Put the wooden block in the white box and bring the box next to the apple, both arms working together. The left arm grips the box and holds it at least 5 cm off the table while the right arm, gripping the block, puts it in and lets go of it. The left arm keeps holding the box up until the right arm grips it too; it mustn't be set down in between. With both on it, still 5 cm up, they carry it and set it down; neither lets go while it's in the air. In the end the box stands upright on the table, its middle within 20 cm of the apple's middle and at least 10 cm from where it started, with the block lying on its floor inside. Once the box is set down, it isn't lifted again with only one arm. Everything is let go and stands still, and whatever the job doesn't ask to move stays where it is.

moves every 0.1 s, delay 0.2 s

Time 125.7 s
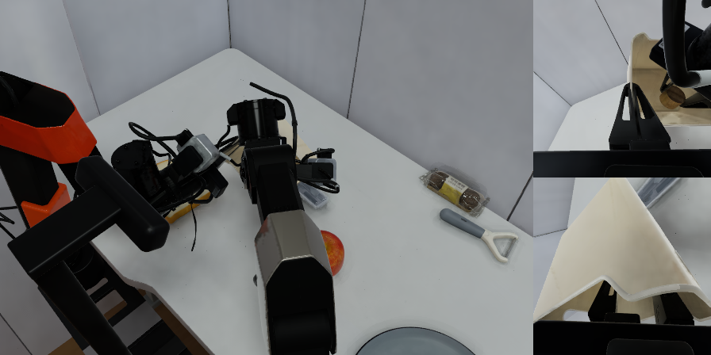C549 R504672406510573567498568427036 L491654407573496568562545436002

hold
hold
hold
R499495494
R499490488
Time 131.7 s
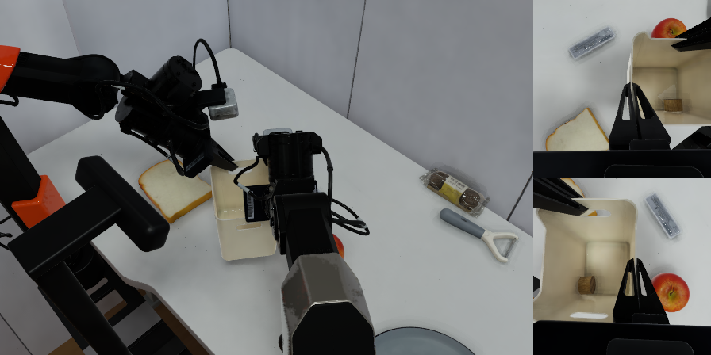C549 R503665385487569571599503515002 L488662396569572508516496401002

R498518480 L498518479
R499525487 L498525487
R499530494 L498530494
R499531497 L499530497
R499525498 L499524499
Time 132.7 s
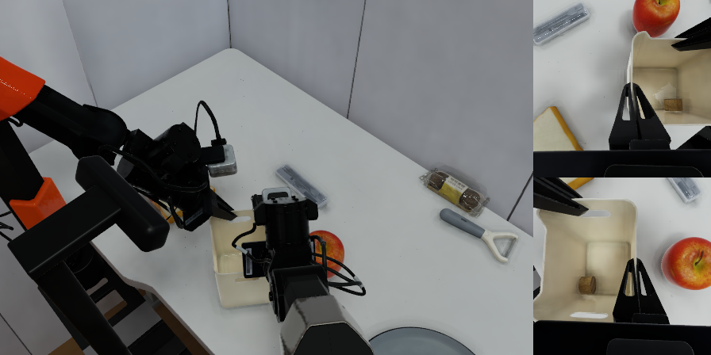C549 R503682374487568572599503514002 L488678385570571507515496401002

R499506499 L498505499
R499506499 L498506499
R499506499 L498506499
R499506499 L498505499
R499506499 L498505499
R499506499 L499505499
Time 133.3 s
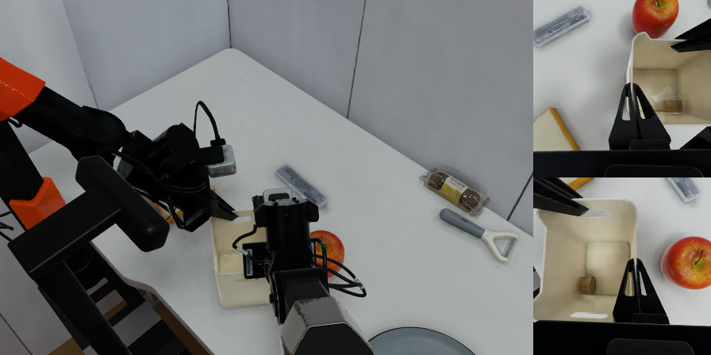C549 R503682374487568573599503514002 L488678385570571507515496401002

R499506499 L499505499
R499506499499500500532 L498505499500500501533
R499506499499500500532 L498505499500500501533
R498506498498499500522 L499503499501501501522
L500499500501501500505
R499498500 L501498500
R499498499
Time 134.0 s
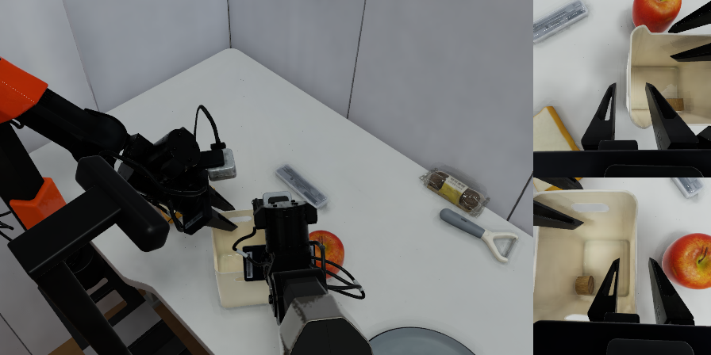C549 R503684374488569571599503514033 L488680385569572507515496401034

R499498499
R501490496 L497491500500500499500
R503482493501500501500 L493482500
R504469484 L484469499
R506463476 L477460499499499497500
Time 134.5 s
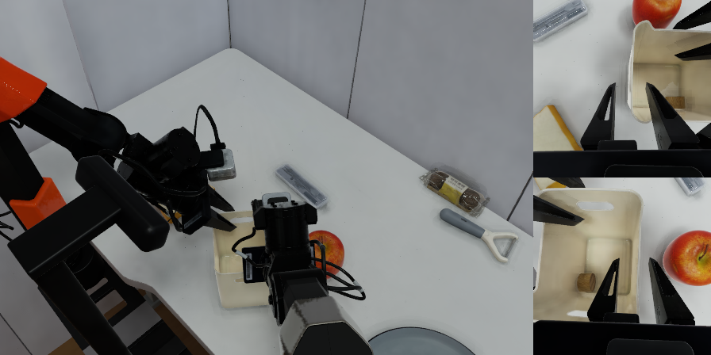C549 R502683372487570571599503515033 L487679384568573507514497401034

R506459472 L473455498499500496500
R506460472 L471455497499500496500
R505470479 L477464497499500497500
R504479486 L484474498500501497500
R503491493 L492487500
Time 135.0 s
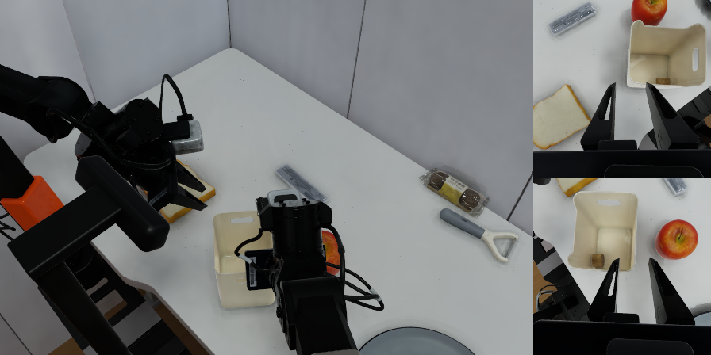C549 R505665359487568572599504515033 L474662383569572507515496401034

R502496498 L497495500
L499498500
L499498500
L499498501
L500498501
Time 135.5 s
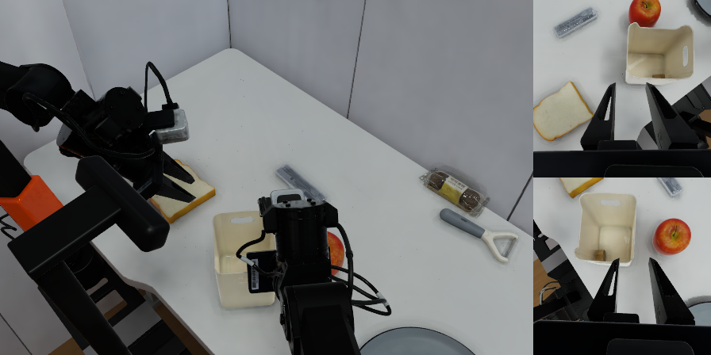C549 R505663357487569572599504515033 L472659383570571507514496401034

hold
hold
hold
hold
hold
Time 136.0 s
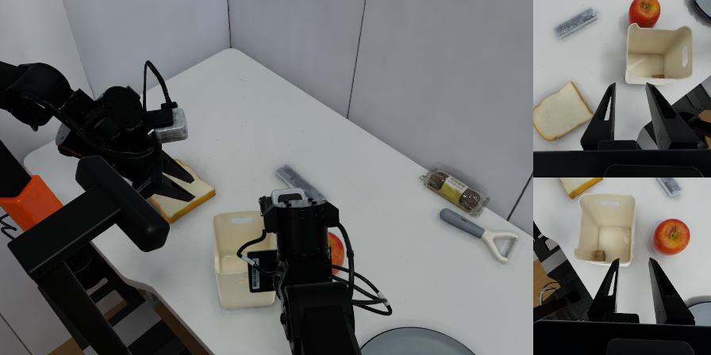C549 R505663357487568572599504515033 L472659383570571507514496401034

hold
hold
hold
hold
hold
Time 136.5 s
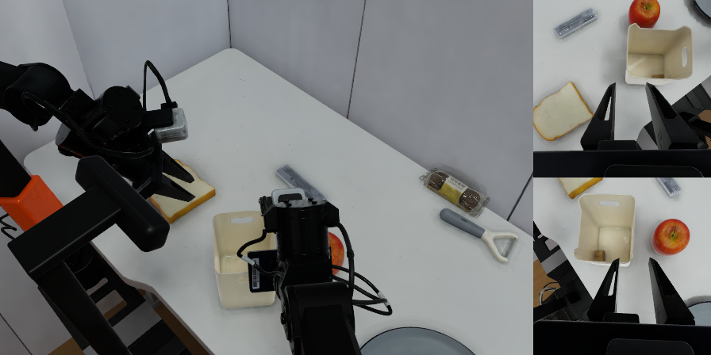C549 R505663357487568572599504514033 L472659383570571507514496401034

hold
hold
hold
hold
hold
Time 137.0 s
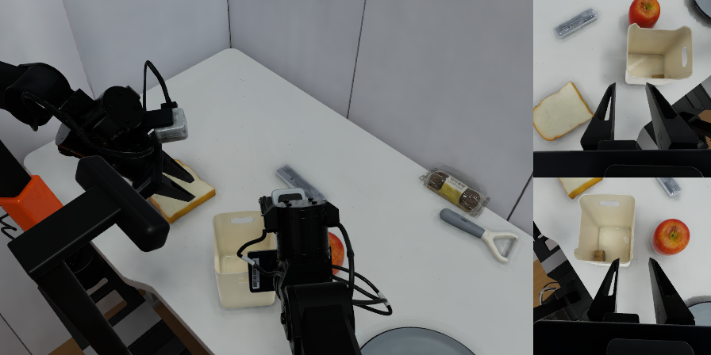C549 R505663357487568572599504514033 L472659383570571507514496401034

done
